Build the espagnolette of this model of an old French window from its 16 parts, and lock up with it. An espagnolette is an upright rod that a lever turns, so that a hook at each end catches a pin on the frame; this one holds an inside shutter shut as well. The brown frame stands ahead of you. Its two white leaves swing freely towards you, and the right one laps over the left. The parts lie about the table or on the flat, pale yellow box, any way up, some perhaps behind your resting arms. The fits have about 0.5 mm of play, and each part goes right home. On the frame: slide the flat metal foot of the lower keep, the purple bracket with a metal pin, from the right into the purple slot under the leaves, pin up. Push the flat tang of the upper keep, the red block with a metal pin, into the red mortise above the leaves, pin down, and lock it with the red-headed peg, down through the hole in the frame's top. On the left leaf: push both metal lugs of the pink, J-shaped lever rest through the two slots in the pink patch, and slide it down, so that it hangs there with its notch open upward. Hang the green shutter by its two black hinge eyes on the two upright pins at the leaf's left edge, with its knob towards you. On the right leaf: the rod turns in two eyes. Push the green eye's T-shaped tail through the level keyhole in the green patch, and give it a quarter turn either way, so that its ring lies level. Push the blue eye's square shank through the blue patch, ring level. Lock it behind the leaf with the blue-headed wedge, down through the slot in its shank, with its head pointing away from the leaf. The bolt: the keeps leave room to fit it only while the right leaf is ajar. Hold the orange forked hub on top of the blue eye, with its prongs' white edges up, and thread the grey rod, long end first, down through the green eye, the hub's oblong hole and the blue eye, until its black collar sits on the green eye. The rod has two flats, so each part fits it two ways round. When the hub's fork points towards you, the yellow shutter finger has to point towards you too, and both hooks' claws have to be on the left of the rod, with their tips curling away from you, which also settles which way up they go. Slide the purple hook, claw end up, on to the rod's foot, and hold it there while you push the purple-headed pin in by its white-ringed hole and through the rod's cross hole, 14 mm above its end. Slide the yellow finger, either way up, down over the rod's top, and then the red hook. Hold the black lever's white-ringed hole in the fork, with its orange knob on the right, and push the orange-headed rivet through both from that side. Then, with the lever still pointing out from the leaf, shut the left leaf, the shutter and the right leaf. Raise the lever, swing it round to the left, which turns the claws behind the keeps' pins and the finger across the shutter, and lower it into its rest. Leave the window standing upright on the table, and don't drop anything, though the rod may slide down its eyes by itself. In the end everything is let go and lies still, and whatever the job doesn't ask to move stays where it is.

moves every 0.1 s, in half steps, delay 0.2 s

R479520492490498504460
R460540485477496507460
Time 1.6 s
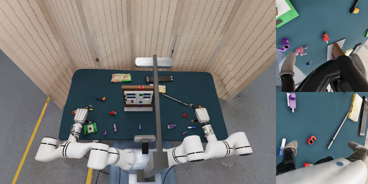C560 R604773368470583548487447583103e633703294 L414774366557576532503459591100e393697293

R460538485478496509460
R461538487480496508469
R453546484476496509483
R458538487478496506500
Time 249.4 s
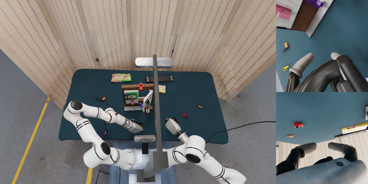C560 R570780355532558575413487547025e616722252 L496784354477575562556562445033e421684336

R539546475493528498500 L468512489496522522500
R531540477493522501500 L471510492496516517500
R531538477494522500500 L473510492496516517500
R539542475493528498500 L469512490496520520500
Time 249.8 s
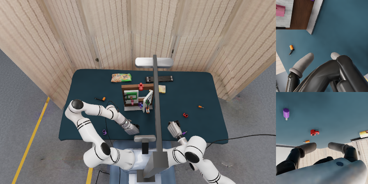C560 R577790350546562564423491564025e605726243 L490786352476573564538568437033e423683338

R531538477493524498500 L475508493496516517500
R531536477494524500500 L471508492496516517500
R538544473493528498500 L467510490495522521500
R529536479493522498500 L472508490496516517500
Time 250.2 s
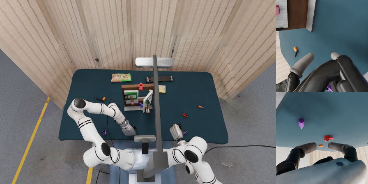C560 R583797346556563555434494575025e596729239 L485788351476571566524570433033e425682339

R529534479494522500500 L473508492496518517500
R541542474493530498500 L465510488495524521500
R532534479493522498500 L473508492496516517500
R512512492497508500500 L473506492496516517500
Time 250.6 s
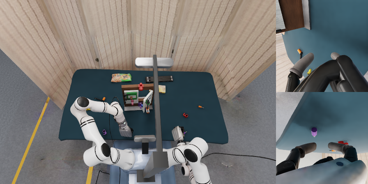C560 R590804341565564541447499585025e587732237 L479790349477570567504570429033e429682341

R504502499 L462508491495524524500
L455510489493528528500
L457510491493528525500
L457510491493528525500
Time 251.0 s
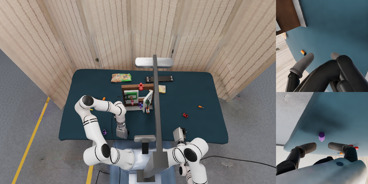C560 R592807339568564536453500588025e582733237 L473791347477569569484567427033e435682344

Re514500503 L457510491494528527500
Re515500505 L459508491493528528500
L458508492492528527500
L458508492492528527500
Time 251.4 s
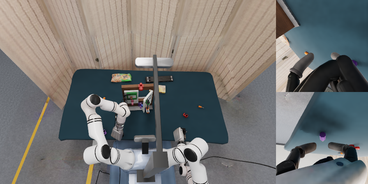C560 R593807339568564535453501589025e583733237 L463793345479568570455556431033e444684347

L457508491492528527500
L458508492493528525500
L458506492493528525500
L459506494492528527500
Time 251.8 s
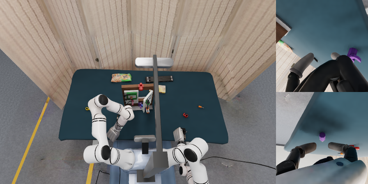C560 R593807339568564535453501588025e584733237 L456795343481569570435545438033e452688348

L459508494493528528500
L459510494493528528500
Re514500503 L459510494492528527500
Re515500505 L461510495492526524500
